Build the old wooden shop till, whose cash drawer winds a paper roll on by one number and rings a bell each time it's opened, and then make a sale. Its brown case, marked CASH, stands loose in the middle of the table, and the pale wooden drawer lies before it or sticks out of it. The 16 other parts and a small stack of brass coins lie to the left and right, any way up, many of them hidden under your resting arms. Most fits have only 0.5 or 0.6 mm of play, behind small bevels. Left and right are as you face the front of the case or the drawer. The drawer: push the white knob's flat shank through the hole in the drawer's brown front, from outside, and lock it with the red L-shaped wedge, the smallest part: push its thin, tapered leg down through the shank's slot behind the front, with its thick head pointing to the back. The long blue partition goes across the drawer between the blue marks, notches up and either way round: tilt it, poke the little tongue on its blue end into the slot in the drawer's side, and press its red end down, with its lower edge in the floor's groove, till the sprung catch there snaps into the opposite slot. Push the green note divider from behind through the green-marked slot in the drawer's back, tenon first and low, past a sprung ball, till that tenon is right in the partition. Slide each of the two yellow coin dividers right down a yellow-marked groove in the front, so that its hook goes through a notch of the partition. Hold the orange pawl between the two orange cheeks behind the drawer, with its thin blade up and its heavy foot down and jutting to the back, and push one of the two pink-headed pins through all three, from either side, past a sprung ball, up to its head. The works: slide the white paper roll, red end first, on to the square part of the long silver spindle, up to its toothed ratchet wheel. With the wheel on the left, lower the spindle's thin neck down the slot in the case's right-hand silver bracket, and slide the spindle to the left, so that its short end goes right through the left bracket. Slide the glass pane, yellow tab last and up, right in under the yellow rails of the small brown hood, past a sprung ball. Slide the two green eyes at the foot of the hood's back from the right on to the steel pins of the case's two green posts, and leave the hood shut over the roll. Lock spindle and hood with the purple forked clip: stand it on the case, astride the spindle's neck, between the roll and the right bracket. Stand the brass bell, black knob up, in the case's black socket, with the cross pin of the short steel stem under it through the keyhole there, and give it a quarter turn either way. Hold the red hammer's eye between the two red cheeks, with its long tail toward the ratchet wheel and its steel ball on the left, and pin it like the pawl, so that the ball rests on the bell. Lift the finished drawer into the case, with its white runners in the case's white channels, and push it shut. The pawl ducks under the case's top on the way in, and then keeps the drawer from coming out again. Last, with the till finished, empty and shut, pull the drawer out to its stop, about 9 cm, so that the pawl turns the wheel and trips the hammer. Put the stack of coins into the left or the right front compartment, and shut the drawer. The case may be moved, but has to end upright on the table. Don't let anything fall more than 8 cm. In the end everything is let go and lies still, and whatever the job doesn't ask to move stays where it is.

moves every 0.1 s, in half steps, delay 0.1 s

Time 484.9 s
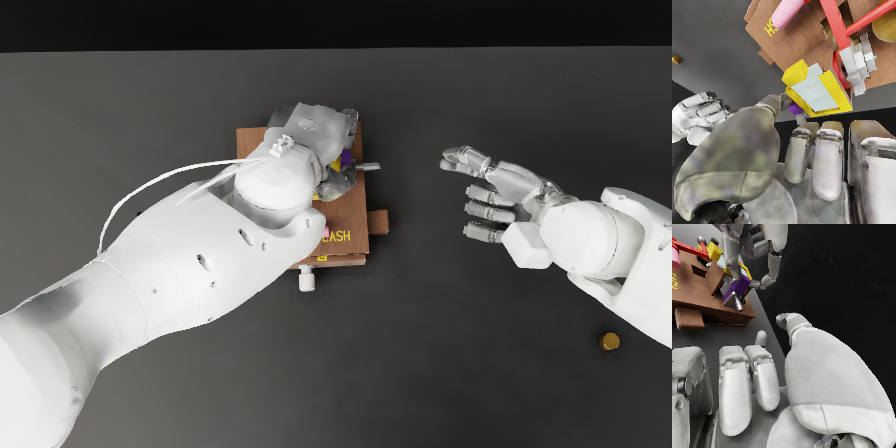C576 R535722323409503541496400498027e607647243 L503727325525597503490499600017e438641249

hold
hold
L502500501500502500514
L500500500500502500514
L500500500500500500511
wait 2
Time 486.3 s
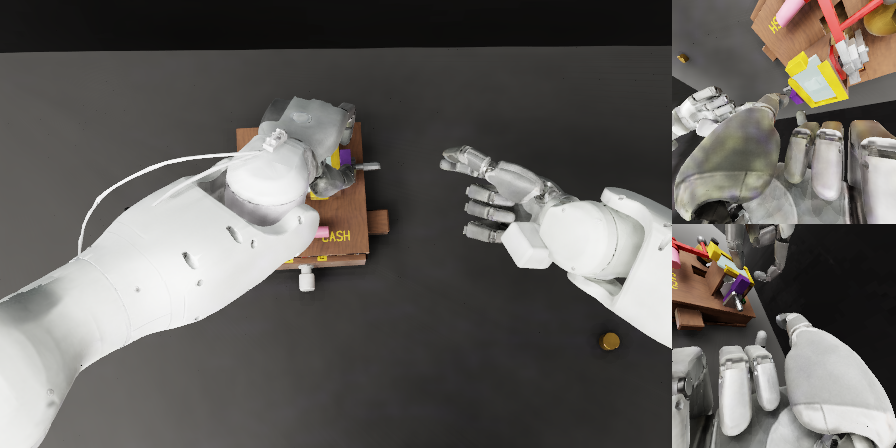C576 R535722323409503541496400498027e607647243 L502720325525597503491499600025e436637249

L497494501
hold
hold
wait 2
R503506497501500498500e500500500
R517518493502498488500e503496499
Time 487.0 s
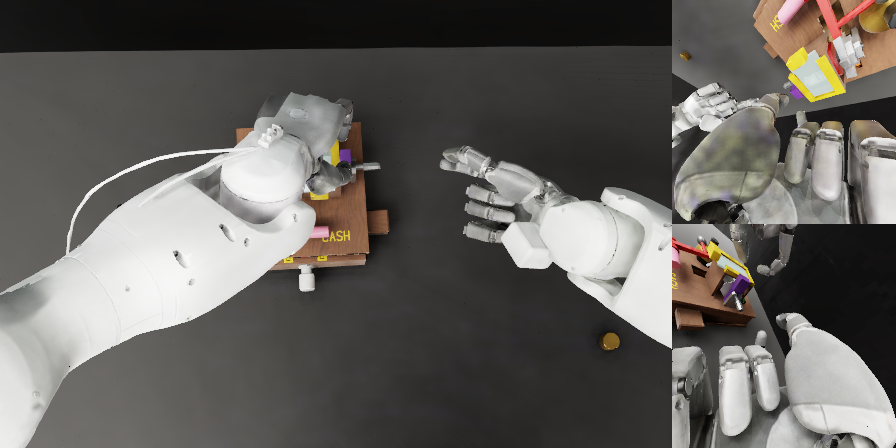C576 R535722323409503540495400498027e607647243 L501718325525597503491499600025e434635249

R536532489506496477500e505492498
R552544485512496466500e508490495
R569552480516494457500e511488493
R585554477518490451500e513484492
R597552473522486446500e514484490
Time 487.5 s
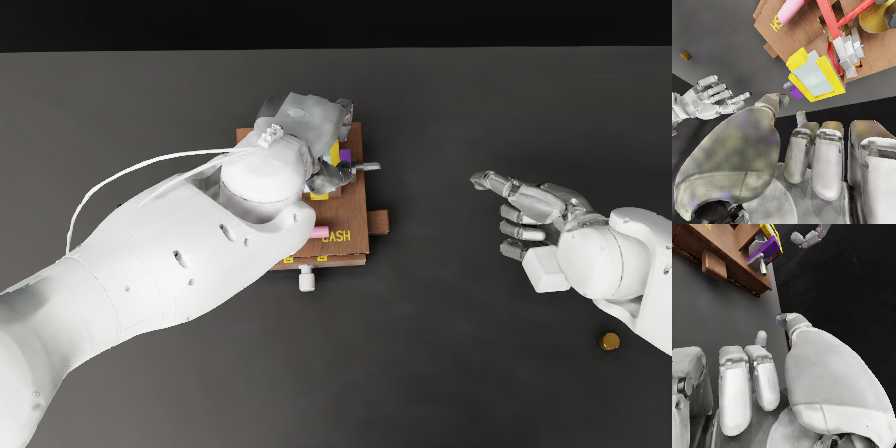C576 R549734318411527537466407488027e609644241 L501718325525597503491499600025e434635249

R603548467525484443500e517482487
R607540464527480442500e518480485
R603530461529472442500e518480485
R598520452529468444500e519480483
R587512446528464451500e519480481
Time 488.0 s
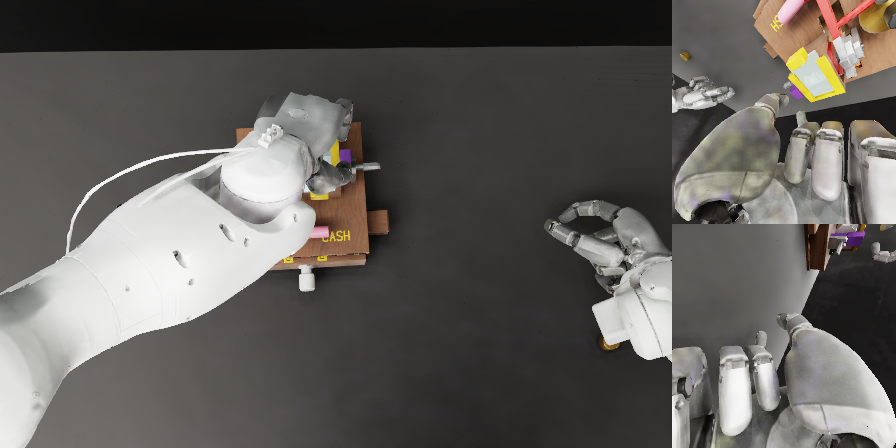C576 R577745308430564531430444456027e614639238 L501718325525597503491499600025e434635249

R574506442527460454500e518482481
R559504436525458460500e518484481
R544500431522456468500e516486480
R532498424518456473500e516486480
R521498423516458478500e513488481
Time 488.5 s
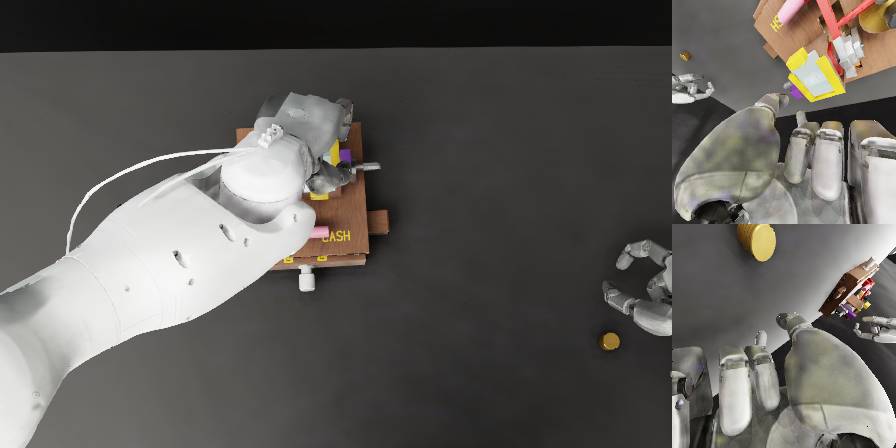C576 R593746290447581524442485420027e618635233 L501718325525597503491499600025e434635249

R513498428514462484500e512490483
R507498434511466487500e510492484
R503496444507472492500e509492488
R500496458504480495500e505494491
R500498477503490497500e504496495
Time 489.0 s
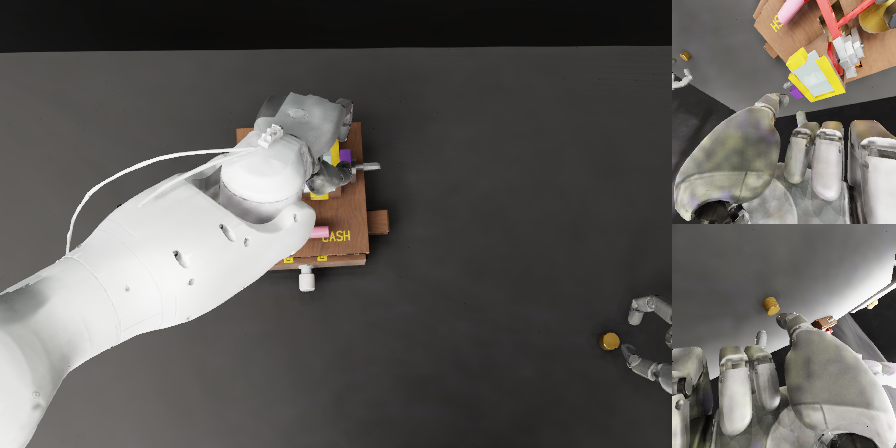C576 R596746272451586516470500405027e621633229 L501718325525597503491499600025e434635249

R500498494e501500498
hold
hold
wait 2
R493510502
R487520502
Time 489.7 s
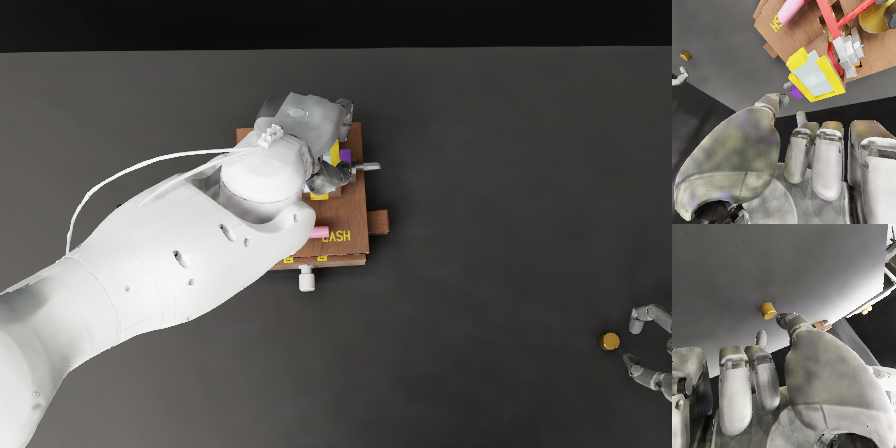C576 R595746270451586515473502404027e621633228 L501718325525597503491499600025e434635249

R491518501
R493518502502500501505e508522484
R489520502502500501505e509526480
R492524497
R489522500
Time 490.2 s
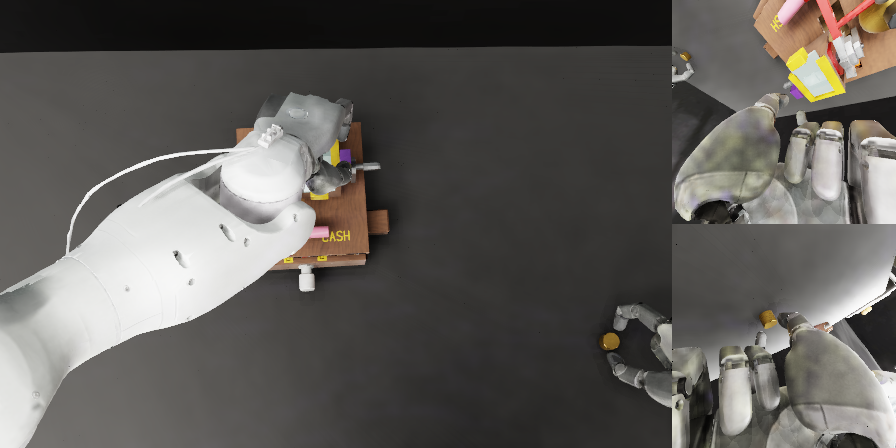C576 R592751271451586516473503404031e621638227 L501718325525597503491499600025e434635249

R493512502500500500467
R498504499500500500467e505504491
R502500501500500500484e507502488
R504502499498502499484
R500500500500500500484
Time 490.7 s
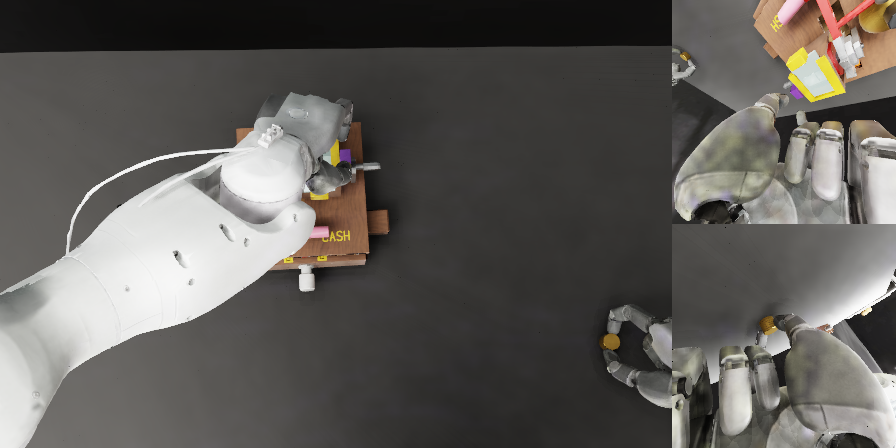C576 R591753271451586516473502404020e621640227 L501718325525597503491499600025e434635249

R500470500
R500440500
R502420505
R502410507e543450388
R500444511e527478420
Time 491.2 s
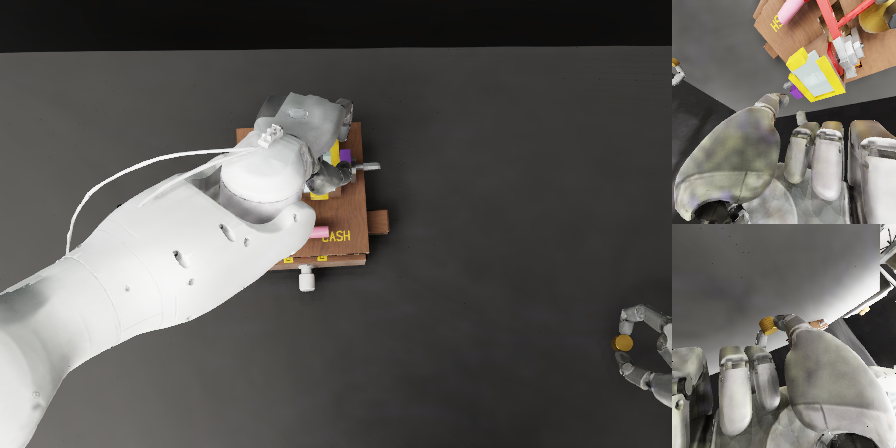C576 R592740270452586514474501404020e626631219 L501718325525597503491499600025e434635249

R494474511e512498462
R497492508
R499500502
hold
hold
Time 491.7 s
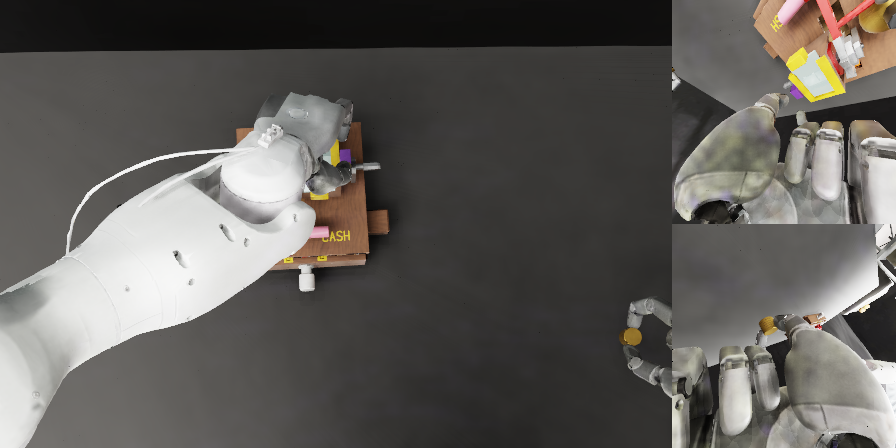C576 R591735271451586516473503404020e629629210 L501718325525597503491499600025e434635249

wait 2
L500500500501504503500e502498501
L503496499508510507500e502492501
L508492495516520510500e502484501
L510490489522532516500e504476501
L512488483526540522500e504470501
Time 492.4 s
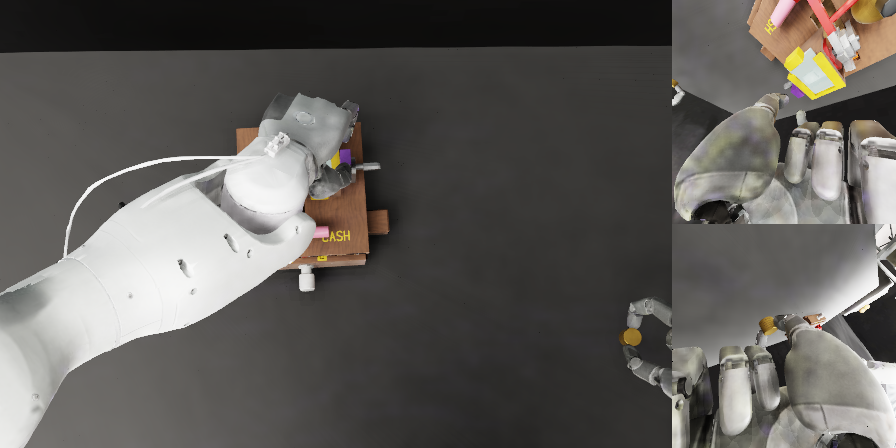C576 R591735271451586516473503404019e629629210 L502717324519598509502491600025e434632249

L513488475528546523500e504466501
L511492464527554525500e504460499
L508496454527560527500e505458498
L503502444524562528500e506456496
L494508434521564529500e506456496
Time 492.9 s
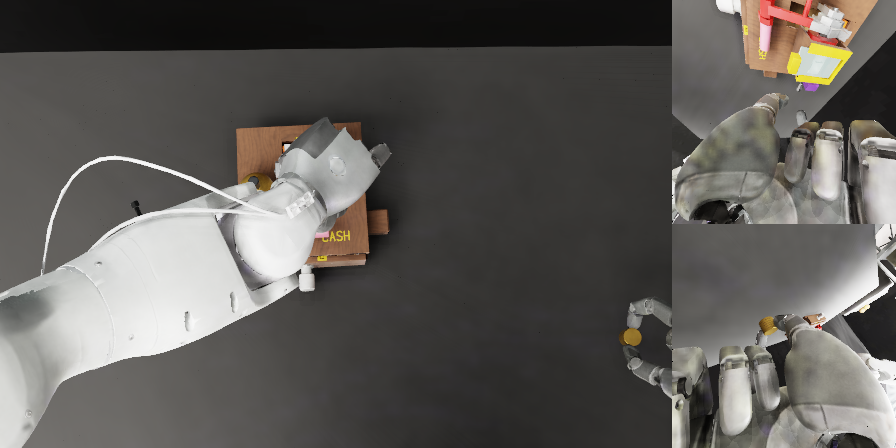C576 R591735271451586516473503404019e629629210 L505715314505596528553473580025e435623249

L483512428517564530500e506456494
L472516424511562527500e505456491
L464516423508558526500e505460491
L459516426504552525500e505462491
L458514434501544522500e505468491
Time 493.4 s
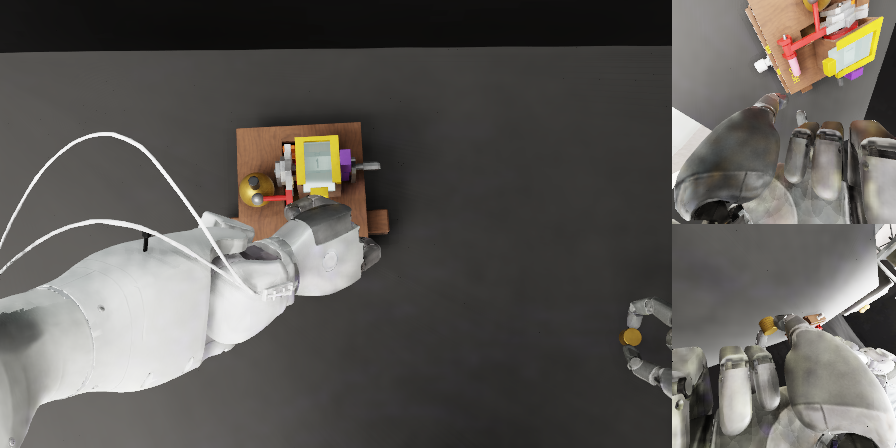C576 R591735271451586516473503404019e629629210 L499719293501592538593485533025e437611247

L460512445500536519500e503474492
L467508461499526515500e502482494
L481504476499516508500e503490497
L493502491501506503500e503496499
hold
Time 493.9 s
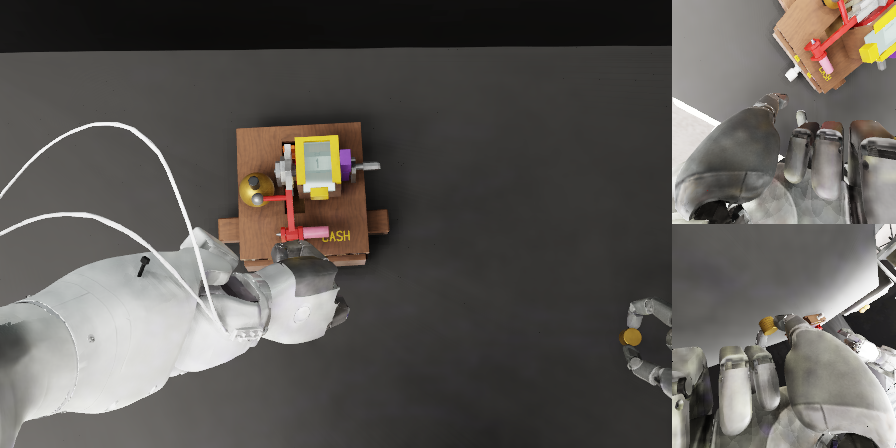C576 R591735271451586516473503404019e629629210 L492722282499592538600497509025e437606245

hold
hold
hold
L499524508e504522508
L499576521e510570525
L500614519e515606529
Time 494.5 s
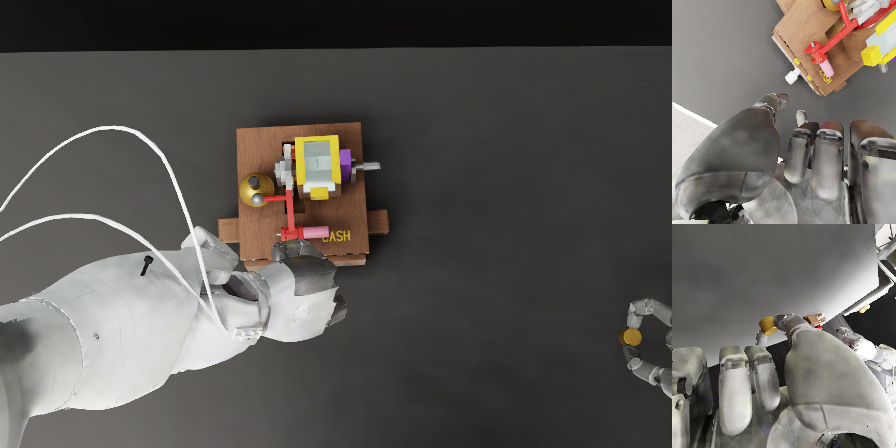C576 R591735271451586516473503404019e629629210 L492726284499592539600498509025e438609246

L502598505e514588520
L503544497e506540506
L501508498
hold
hold
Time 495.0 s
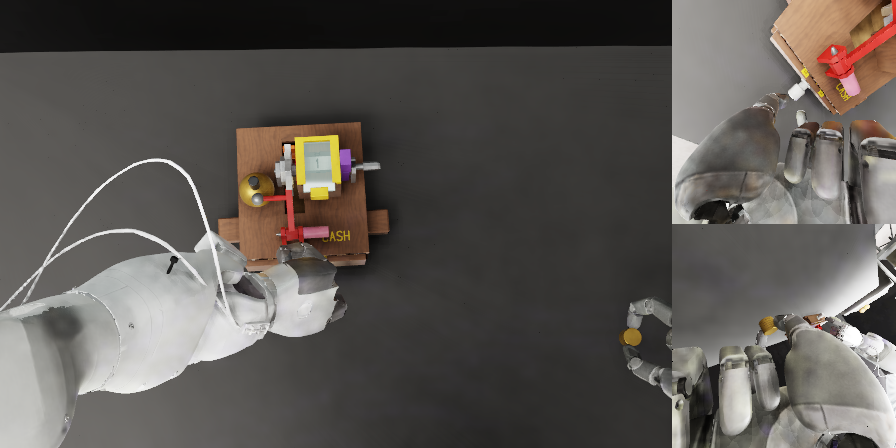C576 R591735271451586516473503404019e629629210 L492741286499592538600498509025e440624250

hold
L501506503
L501512504
L501514504
L501512504
L499510502
L500510500497502501505
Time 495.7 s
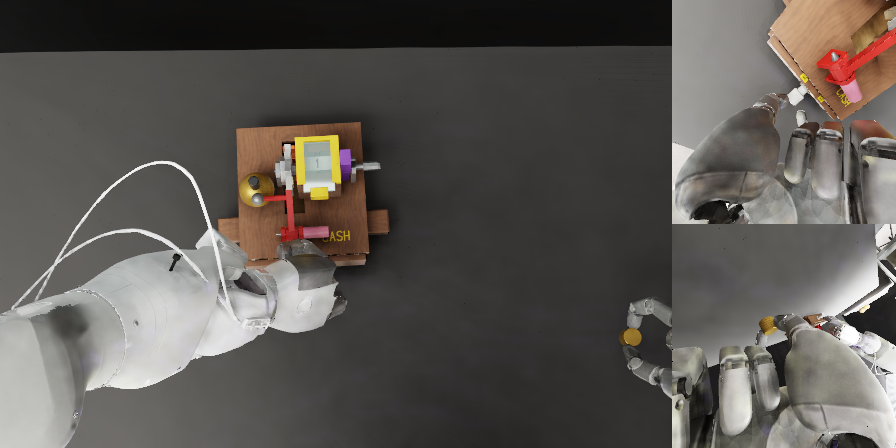C576 R591735271451586516473503404019e629629210 L492744288499592539600498509025e441627250

L502510501497502501505
L501508503
L499508502e492512499
L502508501e492512499
L499508502
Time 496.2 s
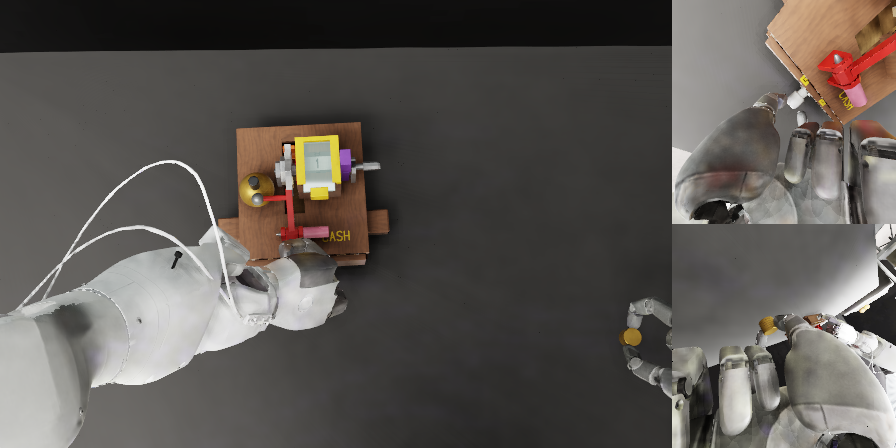C576 R591735271451586516473503404019e629629210 L492746288499593538600498508029e441629250

L499504502
L499504502
L499506502
L502508501
L502508501
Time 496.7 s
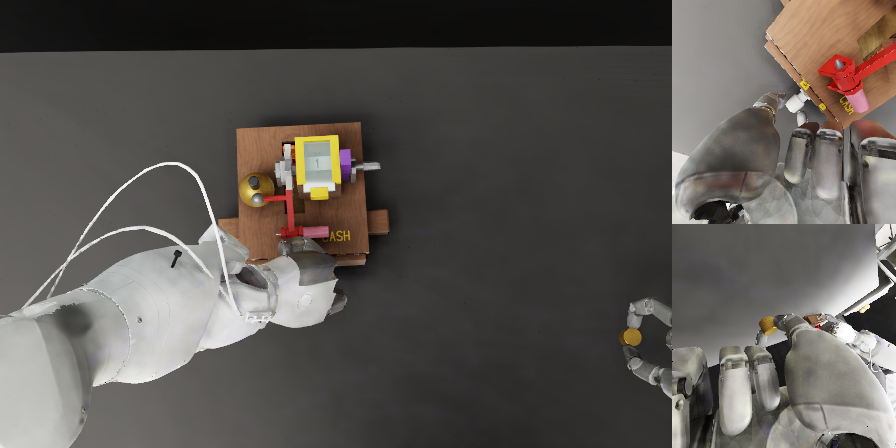C576 R591735271451586516473503404019e629629210 L492747289499593538600498508029e441631250

L500508500
L499508502
L500506500
L501502498500500500470
L500500500500500500470
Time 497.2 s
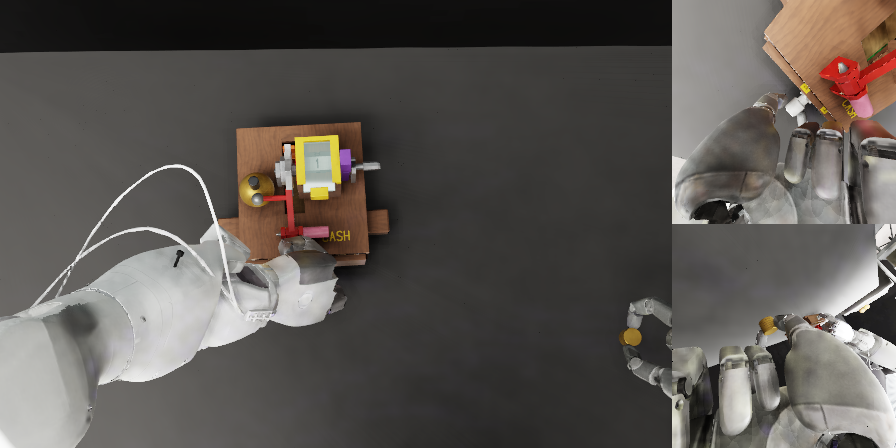C576 R591735271451586516473503404019e629629210 L492749289499593538600498508023e441633250

L500500500500500500486
L502500501500500500486
L502500501500500500486
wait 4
L500500489
L501500479
L501500475
L501500473
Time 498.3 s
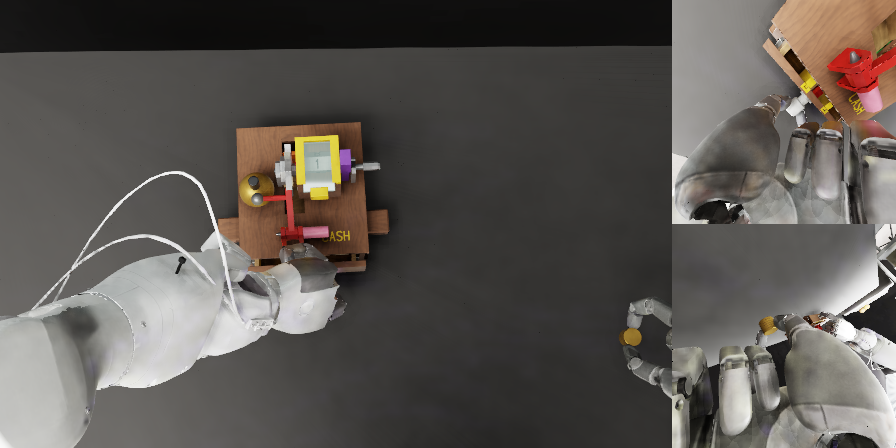C576 R591735271451586516473503404019e629629210 L492749286498593538600498508017e441632250

L501502475
L501502475
L500502470
L499502472
L499500485
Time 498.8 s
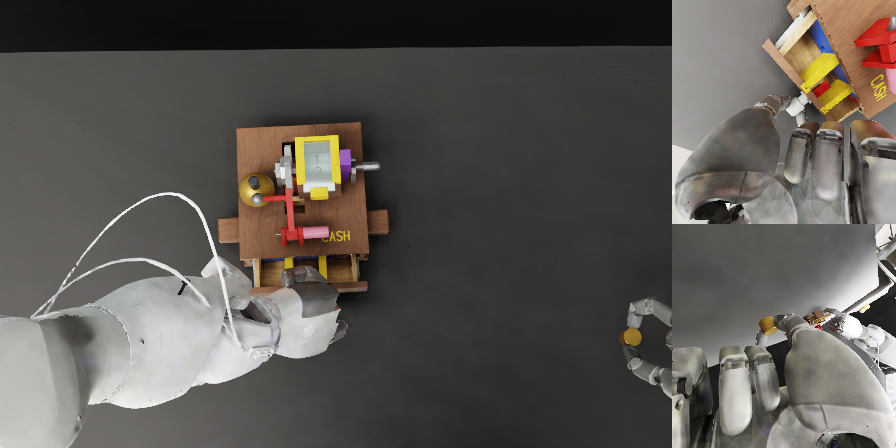C576 R591735271451586516473503404019e629629210 L492749280499592538600498509017e440631250

L499500485
L501500479
L501500479
L500502481
L498502489
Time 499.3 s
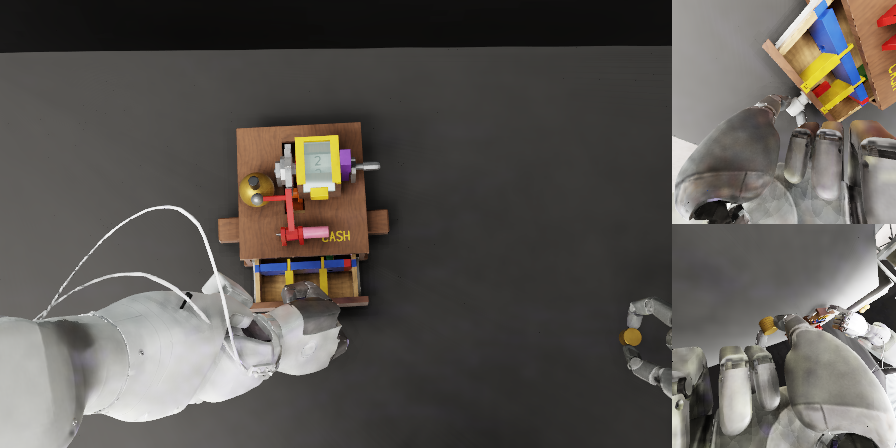C576 R591735271451586516473503404019e629629210 L493749275498593538600498509017e440630250

L498500489
L499500485e508494501
L501500485e508496501
L501500485
L500500489
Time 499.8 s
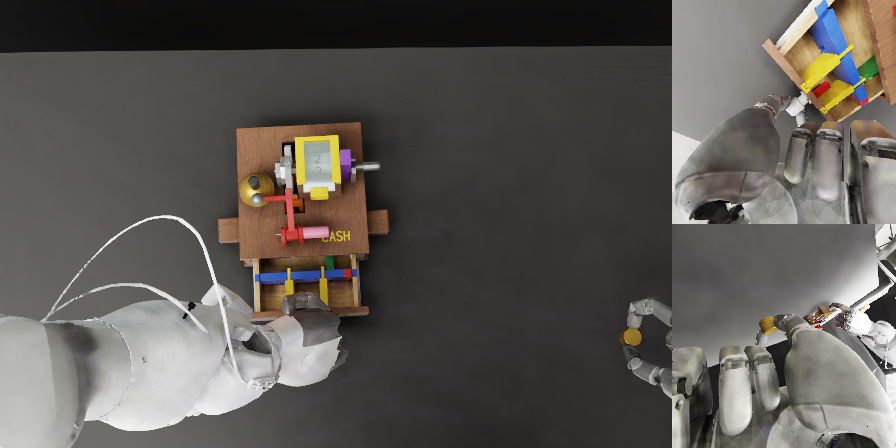C576 R591735271451586516473503404019e629629210 L493749272499593538600498508017e440629250

L499500491
L499500491
L499500491
L500500494
L500500494
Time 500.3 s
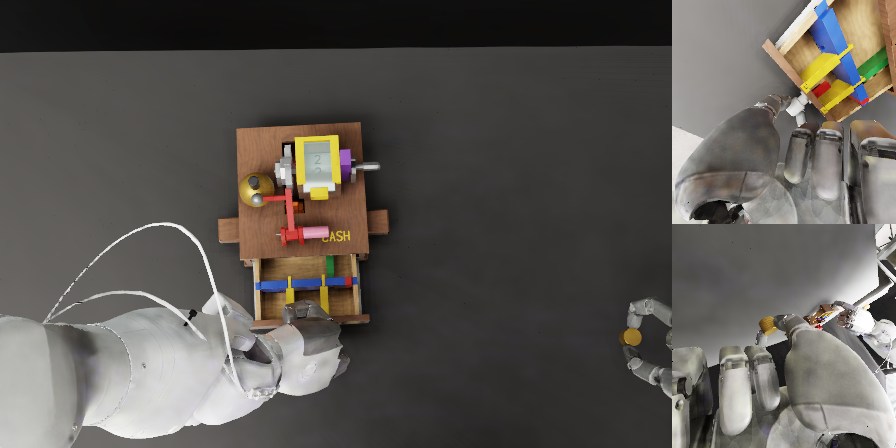C576 R591735271451586516473503404019e629629210 L493749270499593538600498508017e440629250

L499498491
L499498491
L499498496
L499498496
L500498494
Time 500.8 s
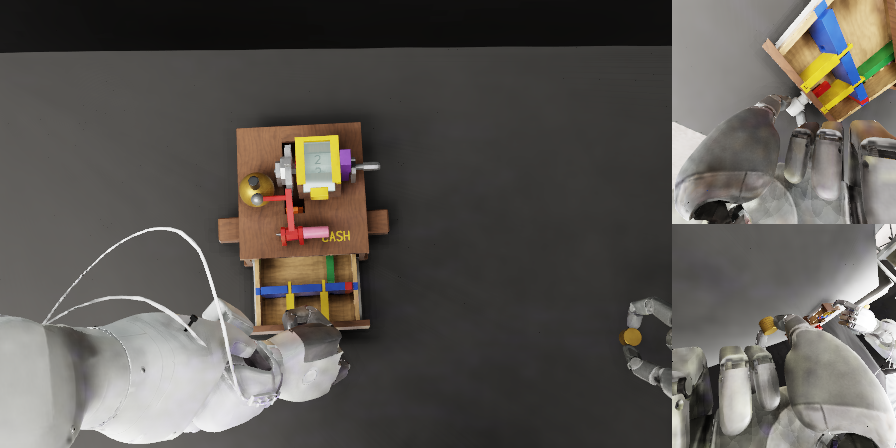C576 R591735271451586516473503404019e629629210 L493749268499593538600498508017e440628250

L500500494
L498500493
L499500496
hold
L499500496
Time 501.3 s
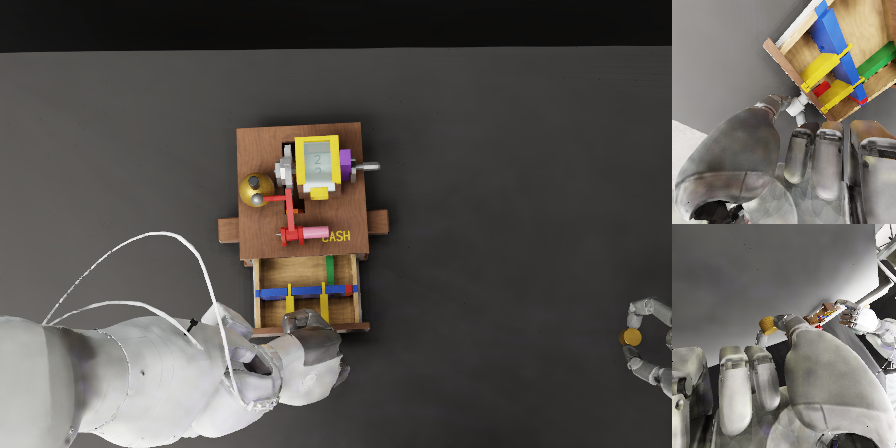C576 R591735271451586516473503404019e628628211 L493749267498592538600498509017e440628250

L499500496
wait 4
R481490510500494500490e495492513
R435462532500478500490e487472542
R379434546500458500490e472452571
R340422536500444500490e456442586
R333428508499442497490e445442587
R357444485497448497490e446452572
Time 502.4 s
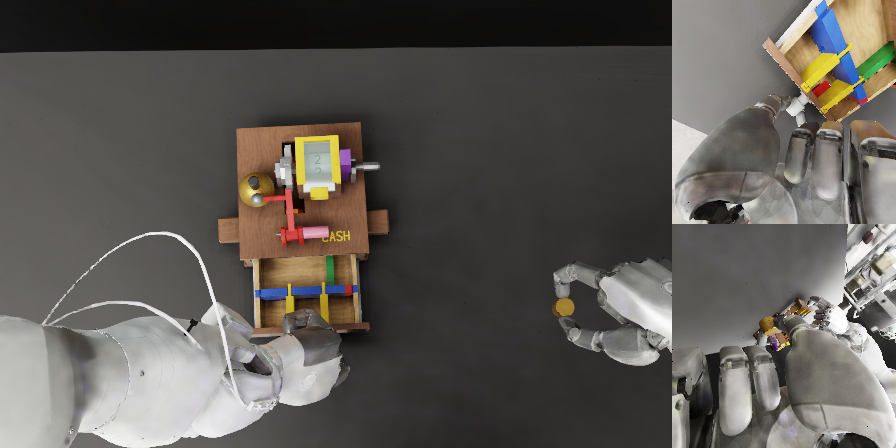C576 R563721279449586498506502400019e622619224 L493749267498592538600498509017e440628250

R409468480497466497490e463470544
R465488490499488497490e486488516
R494498498
hold
hold
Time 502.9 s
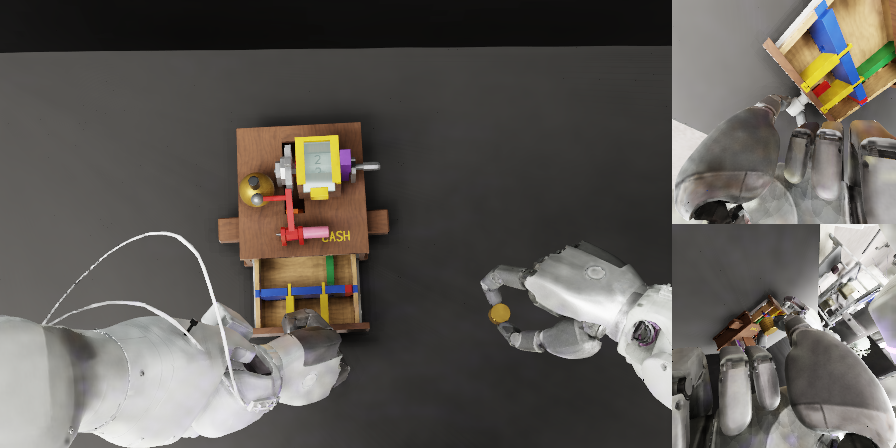C576 R547715276452587487526500403019e615613234 L493749267498592538600498509017e440628250

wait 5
R499506504501496498490e495502509
R491518518501484492490e478508530
R472534530500470487490e456518557
R444548533500460487490e437534575
R409556529499456491490e422554580
R378560515497456497490e412572574
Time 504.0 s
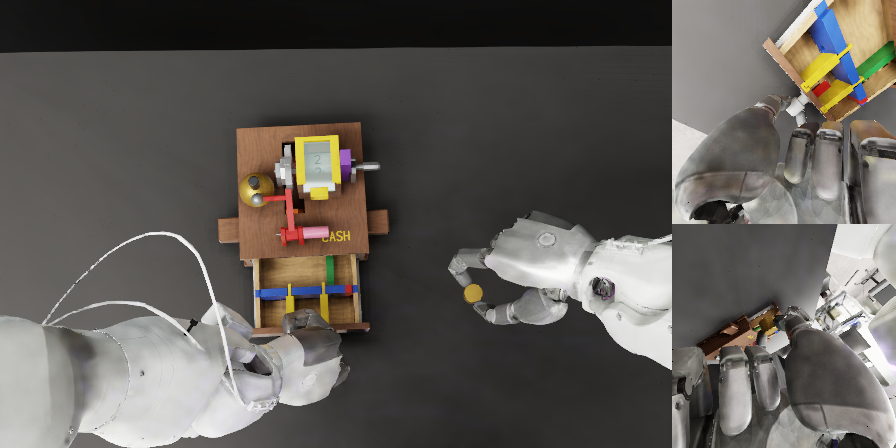C576 R535725285465591477552498415019e602621247 L493749267498592538600498509017e440628250

R357556495494460504490e410584561
R357546478492468510490e419586543
R380534472490478511490e436574524
R427520478493488508490e460548511
R474508491497496503490e486518503
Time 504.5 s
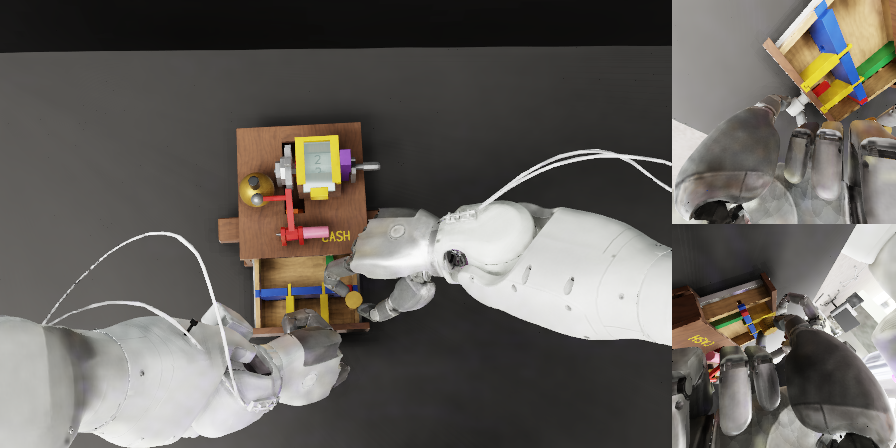C576 R503735281467587463572498431019e585638258 L493749267498592538600498509017e440628250

R494502498
hold
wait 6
R500506500
R500510500
R500510500499498502490
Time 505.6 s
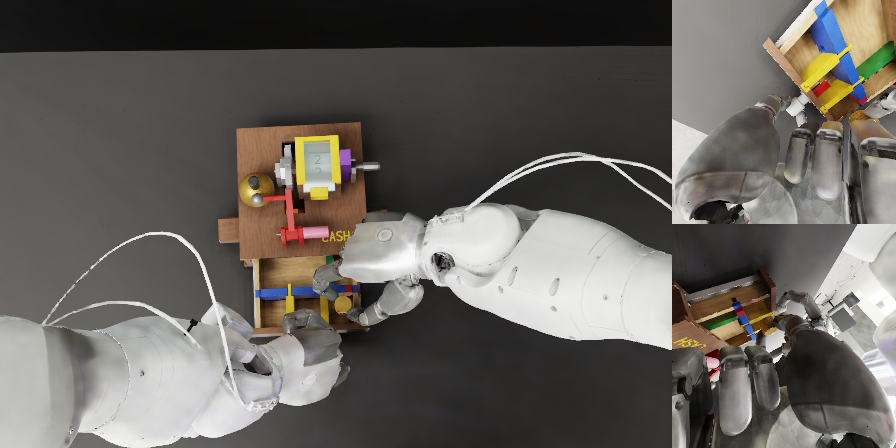C576 R503736281467587462572497431019e583641259 L493749267498592538600498509017e440628250

R500510500
R500510500
R500508500
R500508500
R500506500
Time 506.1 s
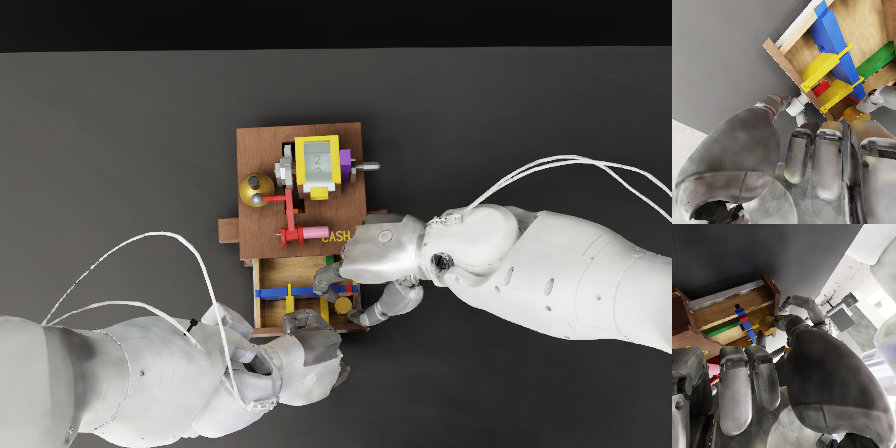C576 R503739281467586462573498432019e582643259 L493749267498592538600498509017e440628250

R498506499
R498508499e504516495
R500508500e506516494
R502508501
R500506500
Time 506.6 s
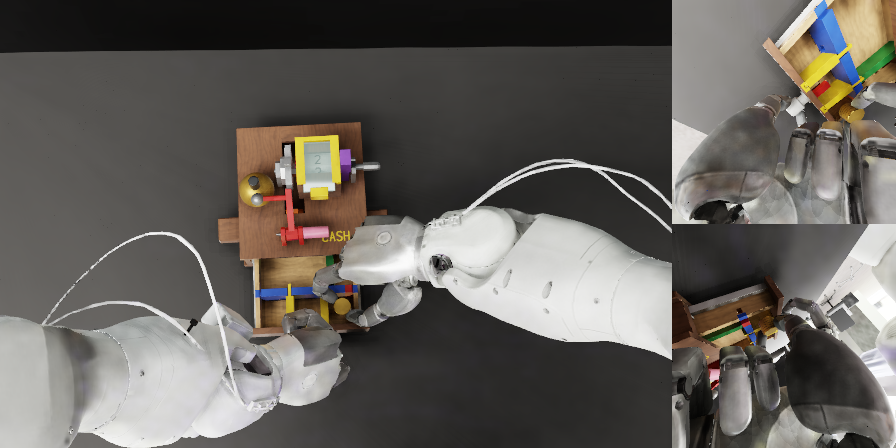C576 R502741281466586462573498432019e582645258 L493749267498592538600498509017e440628250

R500508500
R500508500
R501506498
R501506498
R500504500
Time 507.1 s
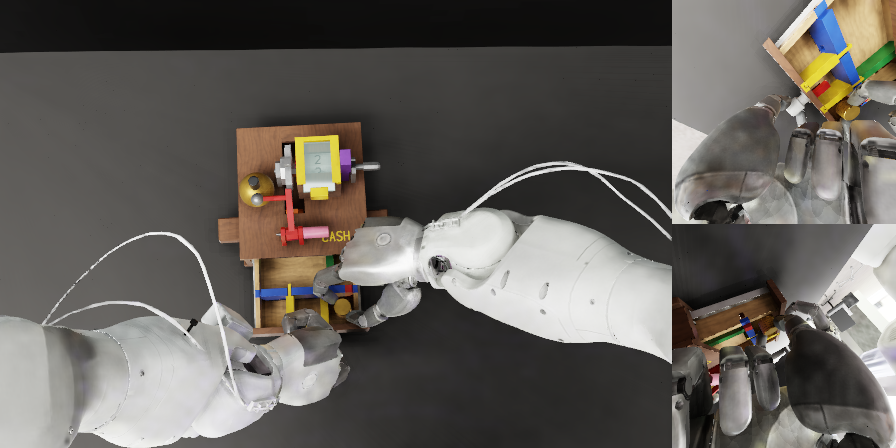C576 R502742281467586462573498431019e582647258 L493749267498592538600498509017e440628250

hold
hold
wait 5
R500500500499500502514
R500500500499500502513
R500500500500500500510
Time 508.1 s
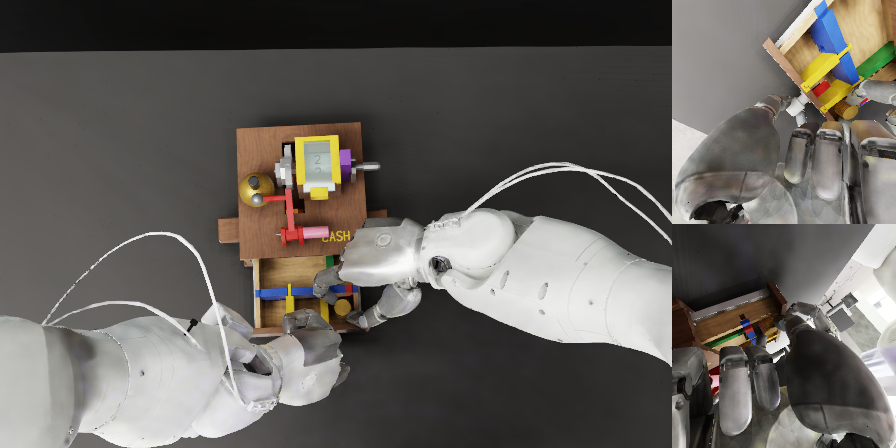C576 R502743281466586461573498432025e582647258 L493749267498592538600498509017e440628250

hold
hold
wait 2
R506486506
R512472513
R513464517
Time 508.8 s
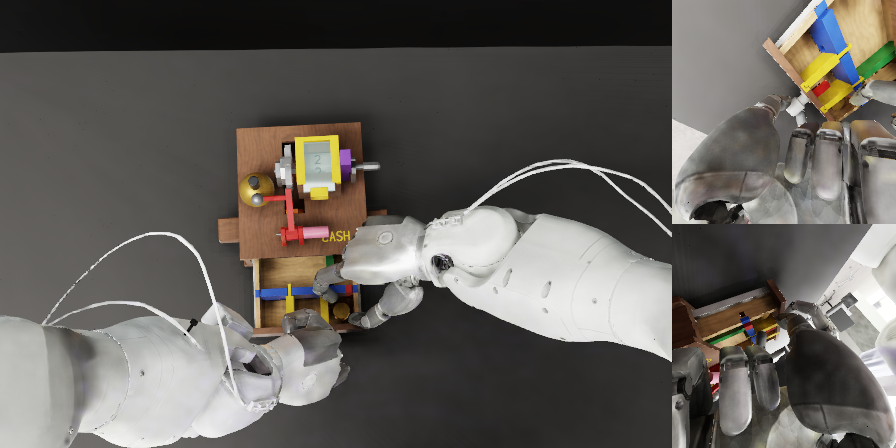C576 R503741282466586461573498432027e582646258 L493749267498592538600498509017e440628250

R513464517
R509480512
R503494503
hold
hold
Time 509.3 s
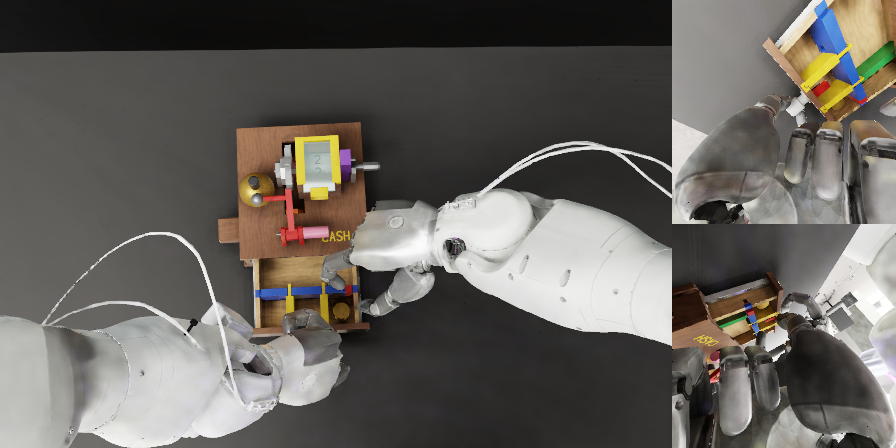C576 R505735285466586461573498432027e585641258 L493749267498592538600498509017e440628250

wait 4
R499480521506500500500
R498460542515500501500
R497448556523502500500
R497442563525502501500
R498438565525500501500
R500438566525502501500
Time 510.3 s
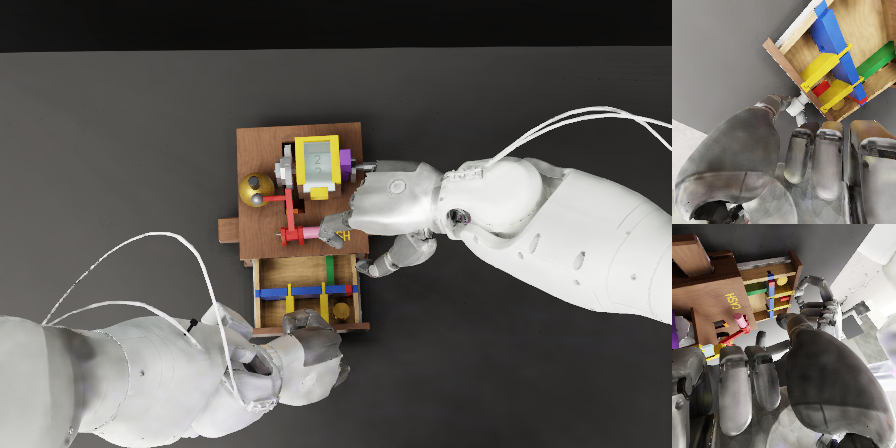C576 R505723297466591477573510432027e586635258 L493749267498592538600498509017e440628250

R498438565525502501500
R499438563525500501500
R498464535515500501500
R499492508
hold
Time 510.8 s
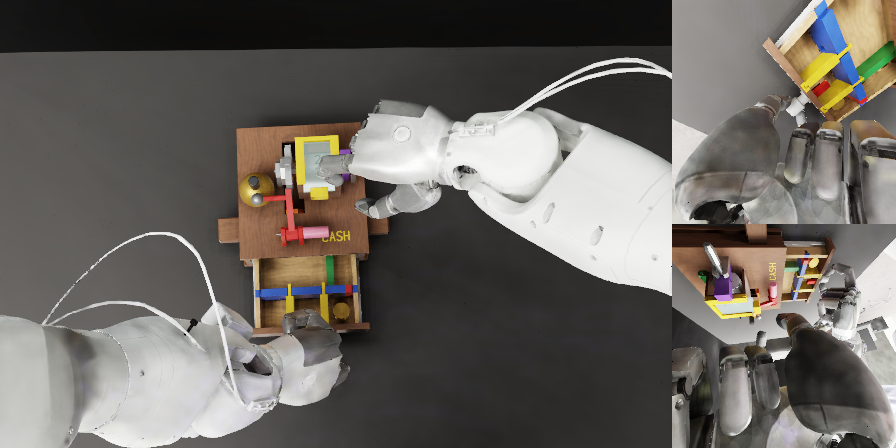C576 R504710310465593493572522434027e587628258 L493749267498592538600498509017e440628250

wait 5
L499500502
L499500508
L500500519
L499500527
L499498527
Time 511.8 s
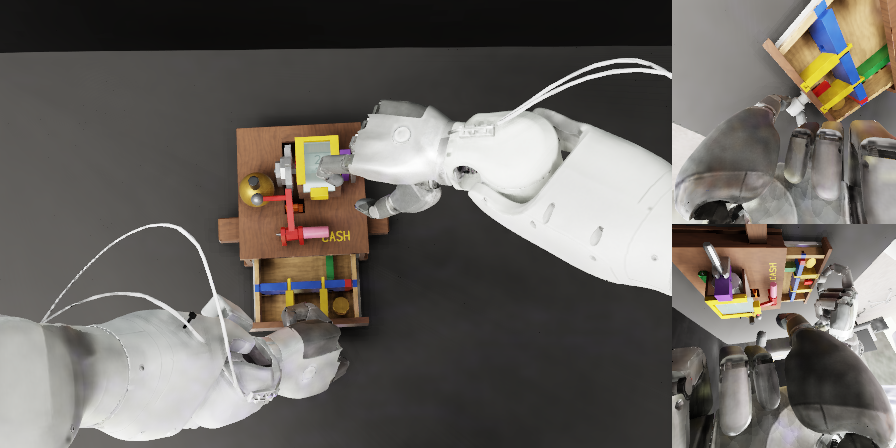C576 R504710310465593494572522434027e587628258 L493749270498593538600498508017e440628250

L499498527
L499500527
L499500527
L500500517
L499500515
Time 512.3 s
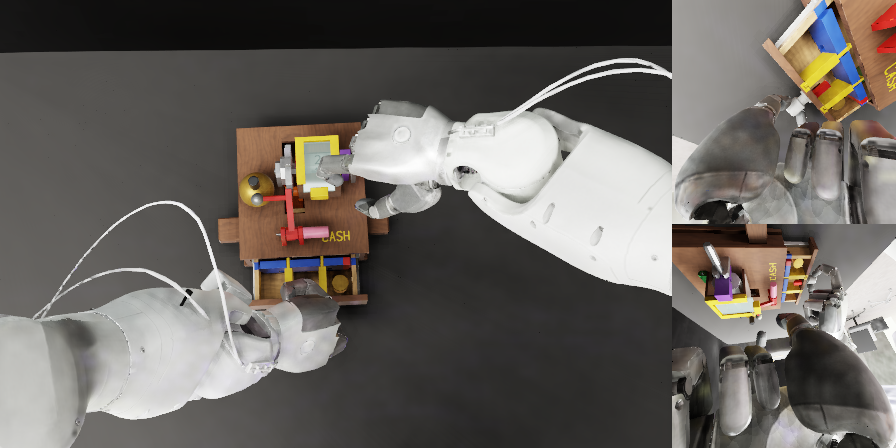C576 R504710310465593494572522434027e587628258 L492749276498593538600498508017e440629250

L499500521
L499500521
L500500519
L500500513
L500500511
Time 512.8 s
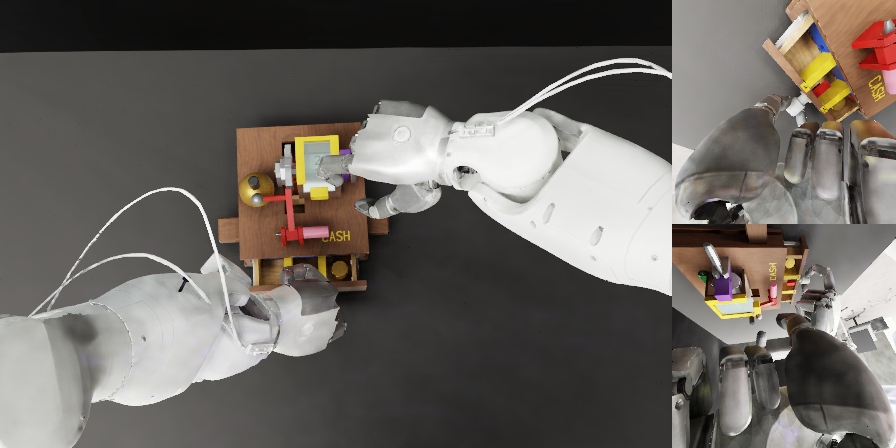C576 R504710310465593494572522434027e587628258 L492749281498593538600498508017e441630250

L500500513
L499500515
L500500513
L500500513
L500500511
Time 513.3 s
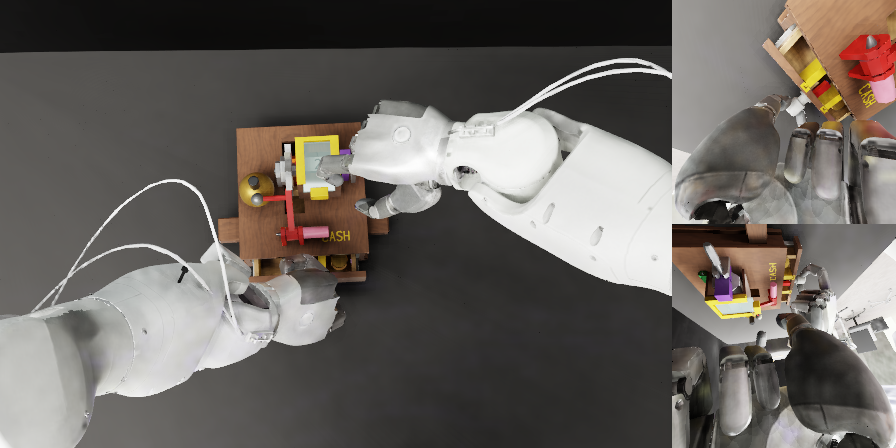C576 R504710310465593494572522434027e587628258 L492749284499593538600498508017e441631250

L499500508
L500500506
L500500506
L499500508
L499500508
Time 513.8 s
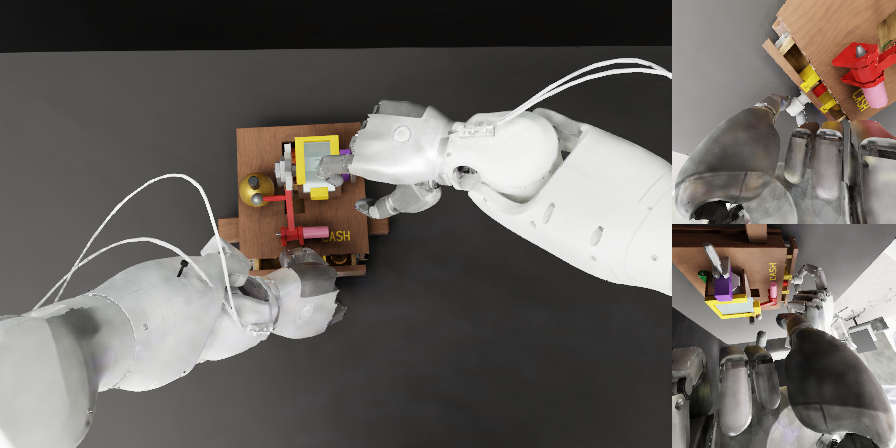C576 R504710310465593494572522434027e587628258 L492749286499593538600498508017e442631250

L499500508
L499500508
L499500508
L499500508
L499500508
